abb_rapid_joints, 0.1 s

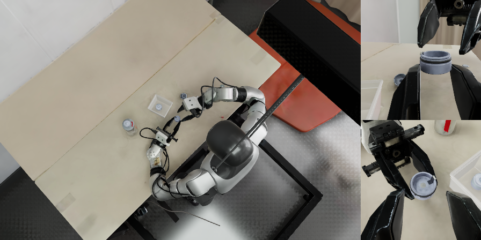R joints -41 -50 23 -31 51 57 28, 262 -12 116, 26 78 -56, 95 -33 -1, 37. L joints -34 46 -64 21 -66 -44 -50, 265 14 91, 23 -95 20, -97 -23 1, 26. Camera -24 255 1392, 21 -19 -96, -67 -74 0
T_ROB_R: MoveAbsJ [-41.3,-50.0,22.8,-31.4,50.8,56.5,28.1], vmax, fine, tool0;
T_ROB_R: g_MoveTo 37.2;
T_ROB_L: MoveAbsJ [-34.1,45.9,-63.8,20.6,-66.3,-44.4,-49.9], vmax, fine, tool0;
T_ROB_L: g_MoveTo 25.5;

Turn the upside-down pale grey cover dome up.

T_ROB_R: MoveAbsJ [-38.7,-55.4,23.8,-22.4,43.9,44.9,40.6], vmax, fine, tool0;
T_ROB_R: g_MoveTo 38.3;
T_ROB_L: g_MoveTo 0.0;
